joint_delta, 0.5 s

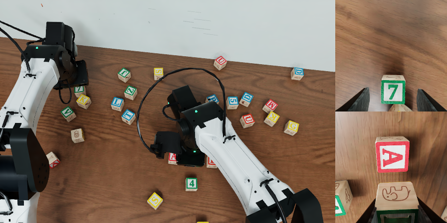R joints 30 125 101 -62 -1 -63, 383 -36 64, 6 3 -100, 100 3 6, 29. L joints 5 144 130 -53 -3 -10, 574 321 70, 38 11 -92, 29 -96 1, 48. Camera 134 9 777, 46 3 -89, 11 -99 3

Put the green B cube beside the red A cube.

R500539497514497505489 L499535498501499500501
